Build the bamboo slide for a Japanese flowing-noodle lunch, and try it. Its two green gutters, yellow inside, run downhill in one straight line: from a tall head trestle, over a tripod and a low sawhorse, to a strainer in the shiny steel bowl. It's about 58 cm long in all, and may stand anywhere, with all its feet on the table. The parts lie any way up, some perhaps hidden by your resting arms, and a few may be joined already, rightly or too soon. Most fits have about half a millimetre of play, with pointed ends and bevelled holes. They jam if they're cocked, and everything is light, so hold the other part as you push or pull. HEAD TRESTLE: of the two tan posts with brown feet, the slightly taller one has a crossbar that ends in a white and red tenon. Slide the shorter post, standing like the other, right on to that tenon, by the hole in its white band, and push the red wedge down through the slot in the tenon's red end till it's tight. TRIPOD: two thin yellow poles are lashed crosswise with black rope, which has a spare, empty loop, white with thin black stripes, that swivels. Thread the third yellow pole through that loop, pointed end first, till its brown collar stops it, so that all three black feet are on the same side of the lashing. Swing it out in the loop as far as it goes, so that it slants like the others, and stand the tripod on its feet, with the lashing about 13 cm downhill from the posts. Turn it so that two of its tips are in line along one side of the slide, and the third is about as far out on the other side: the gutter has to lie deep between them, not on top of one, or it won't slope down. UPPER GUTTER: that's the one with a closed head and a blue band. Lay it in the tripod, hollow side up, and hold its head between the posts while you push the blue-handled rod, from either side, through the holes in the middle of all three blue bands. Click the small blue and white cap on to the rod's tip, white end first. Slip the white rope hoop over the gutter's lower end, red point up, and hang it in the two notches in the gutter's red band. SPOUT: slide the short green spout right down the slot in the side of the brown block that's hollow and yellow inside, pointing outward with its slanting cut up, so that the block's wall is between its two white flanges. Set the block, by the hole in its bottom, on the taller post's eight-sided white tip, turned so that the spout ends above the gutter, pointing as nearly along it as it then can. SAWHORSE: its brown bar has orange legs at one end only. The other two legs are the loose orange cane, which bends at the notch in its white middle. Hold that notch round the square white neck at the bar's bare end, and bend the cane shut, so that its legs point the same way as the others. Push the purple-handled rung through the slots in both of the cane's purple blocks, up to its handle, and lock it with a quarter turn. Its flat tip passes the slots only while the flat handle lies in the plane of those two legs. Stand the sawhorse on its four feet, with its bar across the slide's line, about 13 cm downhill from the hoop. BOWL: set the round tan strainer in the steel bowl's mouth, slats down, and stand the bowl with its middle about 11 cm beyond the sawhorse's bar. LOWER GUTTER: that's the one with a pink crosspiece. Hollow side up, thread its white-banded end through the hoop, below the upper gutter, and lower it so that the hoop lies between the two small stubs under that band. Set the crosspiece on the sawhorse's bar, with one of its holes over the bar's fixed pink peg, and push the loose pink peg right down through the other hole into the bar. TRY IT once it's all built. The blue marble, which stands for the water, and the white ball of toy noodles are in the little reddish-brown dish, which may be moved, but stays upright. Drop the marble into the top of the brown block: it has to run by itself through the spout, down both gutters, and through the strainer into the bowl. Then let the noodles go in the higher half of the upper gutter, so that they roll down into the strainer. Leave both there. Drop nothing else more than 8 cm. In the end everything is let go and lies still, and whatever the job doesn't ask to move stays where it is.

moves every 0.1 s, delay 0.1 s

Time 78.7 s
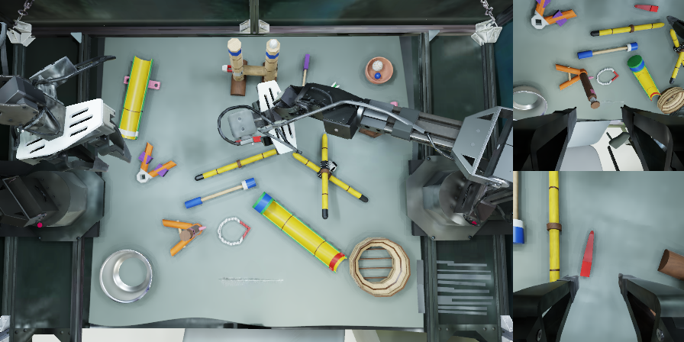C585 R504700291459591495529508405041 L445643264538589476409531471040

R495503489492513509500 L504512499499502502500
R496502491493511507500 L504508500
R496502494495507504500 L504507500
R495502495497504503500 L504507500
R495504496498503502500 L503507500
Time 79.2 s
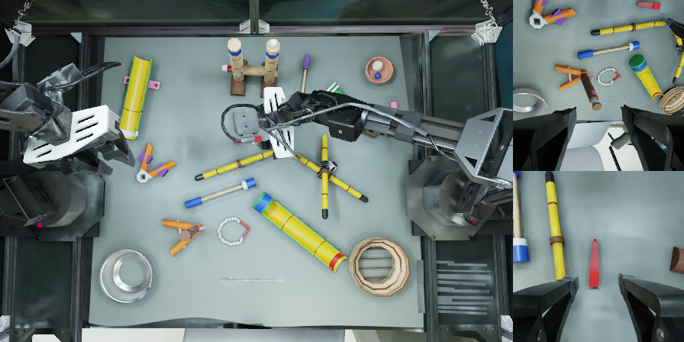C585 R502702289451587494517503402041 L445644264538589476409531471040

R495507495498502501500 L503507500
R496509494498502501500 L504506500
R495510493497502501500 L504506500
R496508493 L504506500
R498505494 L504506500
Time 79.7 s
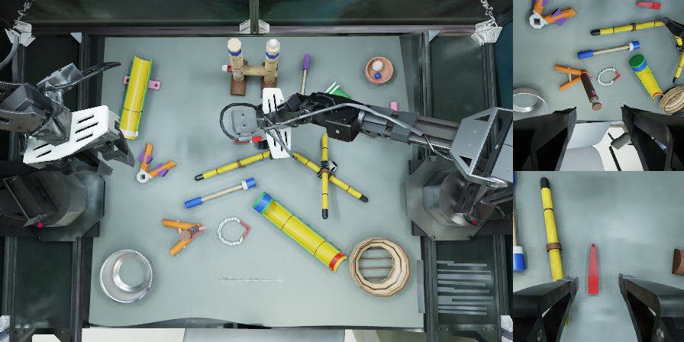C585 R500704289449586494514501401041 L445644264538589476409531471040

R499504495 L504506500
R499503495 L504506500
R499503495 L504506500
R499503495 L503505500
R499503495 L502503501
